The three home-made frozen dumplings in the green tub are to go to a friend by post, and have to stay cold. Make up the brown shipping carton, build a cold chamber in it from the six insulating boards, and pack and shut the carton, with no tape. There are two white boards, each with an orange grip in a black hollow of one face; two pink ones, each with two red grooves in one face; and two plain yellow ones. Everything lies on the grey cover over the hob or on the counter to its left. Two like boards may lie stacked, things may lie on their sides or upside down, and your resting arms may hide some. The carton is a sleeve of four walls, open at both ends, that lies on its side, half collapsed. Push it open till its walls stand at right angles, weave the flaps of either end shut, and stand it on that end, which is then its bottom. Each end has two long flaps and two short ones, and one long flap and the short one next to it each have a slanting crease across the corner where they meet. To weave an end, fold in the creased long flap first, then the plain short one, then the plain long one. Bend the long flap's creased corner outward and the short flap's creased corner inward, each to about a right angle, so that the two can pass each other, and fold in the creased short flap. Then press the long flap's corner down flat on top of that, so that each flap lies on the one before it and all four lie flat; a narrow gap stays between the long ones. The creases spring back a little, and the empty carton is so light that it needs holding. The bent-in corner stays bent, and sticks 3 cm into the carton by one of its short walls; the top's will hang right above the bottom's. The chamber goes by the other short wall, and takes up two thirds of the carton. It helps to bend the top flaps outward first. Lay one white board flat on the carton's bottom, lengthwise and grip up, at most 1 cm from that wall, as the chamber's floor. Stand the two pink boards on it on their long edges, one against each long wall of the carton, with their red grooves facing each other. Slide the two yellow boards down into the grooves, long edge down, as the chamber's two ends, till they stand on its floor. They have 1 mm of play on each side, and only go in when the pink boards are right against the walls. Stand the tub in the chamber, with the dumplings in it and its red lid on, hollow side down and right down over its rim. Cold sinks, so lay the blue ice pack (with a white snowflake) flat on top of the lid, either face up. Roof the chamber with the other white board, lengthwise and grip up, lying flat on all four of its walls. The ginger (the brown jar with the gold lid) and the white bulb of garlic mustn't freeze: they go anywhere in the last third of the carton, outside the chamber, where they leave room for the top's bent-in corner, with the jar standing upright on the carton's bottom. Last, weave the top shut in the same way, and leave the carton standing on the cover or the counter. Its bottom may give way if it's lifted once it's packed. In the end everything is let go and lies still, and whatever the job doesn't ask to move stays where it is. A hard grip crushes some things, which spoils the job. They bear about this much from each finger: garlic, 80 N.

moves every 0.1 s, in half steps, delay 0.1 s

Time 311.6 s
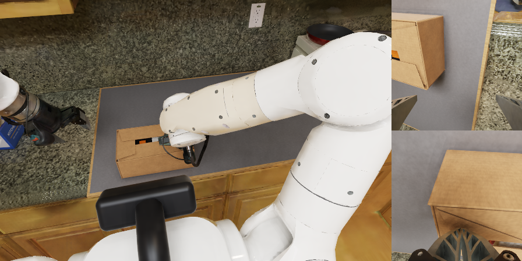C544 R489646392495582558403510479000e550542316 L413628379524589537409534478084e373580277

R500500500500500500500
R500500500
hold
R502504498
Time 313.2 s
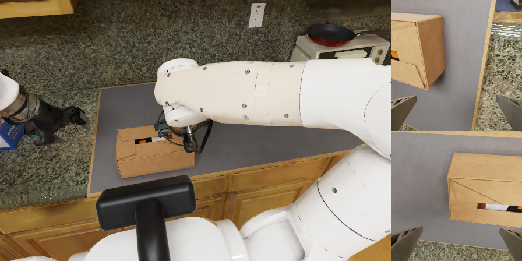C544 R491622380496583556403510478084e559540299 L413628379524589537409534478084e373580277

hold
hold
hold
hold
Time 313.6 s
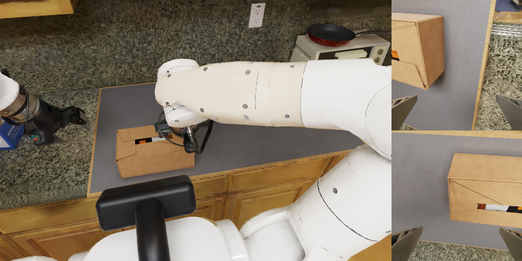C544 R491622380496583556403510478084e559540299 L413628379524589537409534478084e373580277

hold
hold
hold
hold
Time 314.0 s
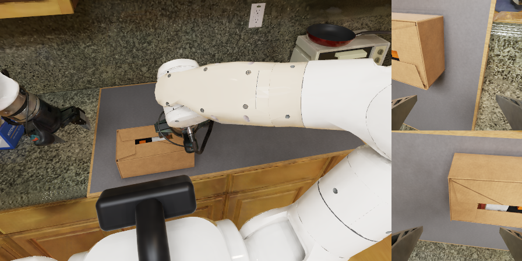C544 R491622380496583556403510478084e559540299 L413628379524589537409534478084e373580277

hold
hold
hold
hold
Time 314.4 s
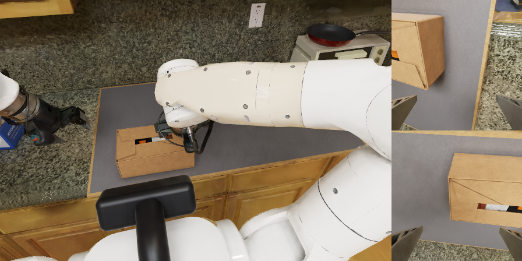C544 R491622380496583556403510478084e559540299 L413628379524589537409534478084e373580277

done
